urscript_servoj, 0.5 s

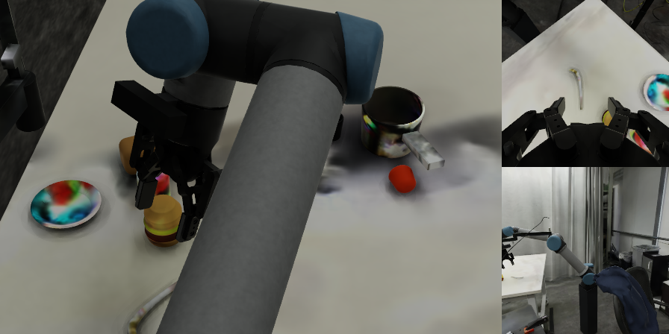R joints -126 -50 37 -56 -81 -153, 639 -244 921, -20 34 -92, 90 43 -3, 68. Camera 15 -147 1561, 71 -23 -67, -31 -95 0
servoj([-2.1918, -0.8640, 0.6490, -0.9785, -1.4091, -2.6656])
rq_move(51)

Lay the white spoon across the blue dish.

servoj([-2.1959, -0.8432, 0.6101, -0.8867, -1.4266, -2.8513])
rq_move(52)
